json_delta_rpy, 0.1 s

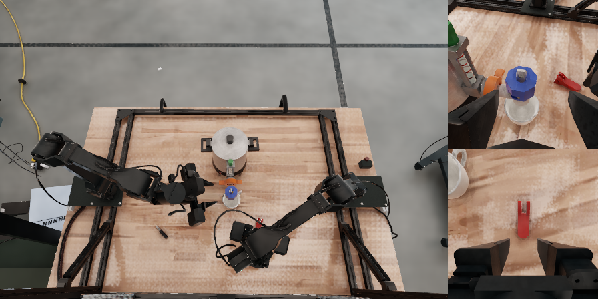R -164 -111 62, 31 -6 -95, -27 -96 -2, 37. L -63 45 202, 19 -82 -54, -98 -22 0, 55. Camera -313 0 1017, 45 1 -89, 0 -100 -1

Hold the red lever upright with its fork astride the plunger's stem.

{"right": {"position": {"x": 1.2, "y": -1.0, "z": -0.8}, "rotation": {"roll": -0.5, "pitch": 0.0, "yaw": -0.1}, "grip": 0.45}}
